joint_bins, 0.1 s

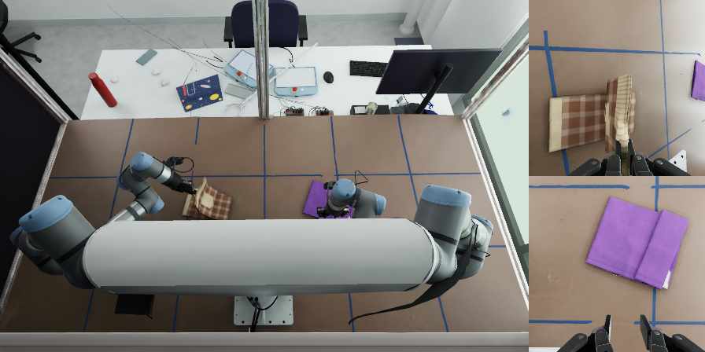R joints 30 -85 133 -98 110 68, 297 -301 181, 0 0 -100, -1 -100 0, 43. L joints -53 -99 -98 -141 -145 -66, 434 334 175, -9 -52 -85, -11 -85 52, 12. Camera -163 -26 1544, 44 1 -90, -1 -100 -2

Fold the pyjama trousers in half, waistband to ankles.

128 128 128 128 128 128 128 129 126 141 111 127 123 1
